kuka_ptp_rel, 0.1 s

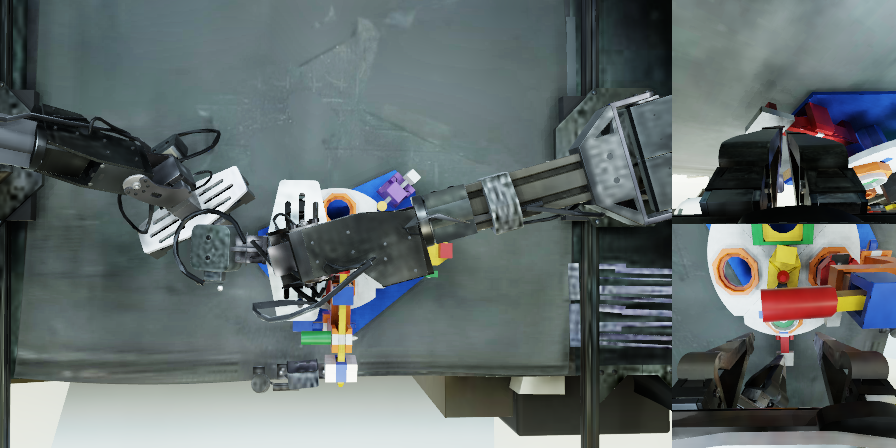R joints 15 25 -17 -1 75 18, -132 8 131, 1 9 -100, -100 3 0, 59. L joints -9 4 42 -46 24 -90, -122 101 58, -36 -38 -85, 53 -84 15, 0. Camera -122 0 852, 3 -6 -100, 0 -100 6

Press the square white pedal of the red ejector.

R: GRIP(60.2)
L: PTP_REL {A1 0.00, A2 0.33, A3 0.29, A4 -1.31, A5 -0.38, A6 1.34}
